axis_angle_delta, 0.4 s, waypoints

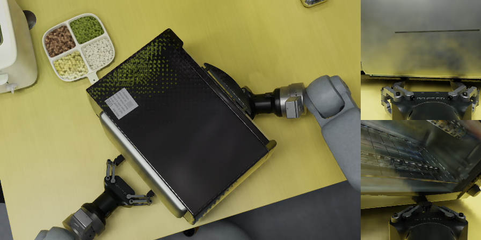R 427 -14 16, -5 93 -36, 89 21 41, 0. L 282 119 19, 73 -62 -31, -65 -76 -1, 100. Camera 148 35 1146, 21 1 -98, 6 -100 0

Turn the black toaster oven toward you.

right position: 0.2 0.4 0.5; rotation: 0.93 -0.34 -0.09 1.1
left position: -0.1 0.2 -0.4; rotation: -0.70 0.37 0.62 0.5; gripper: 9.9
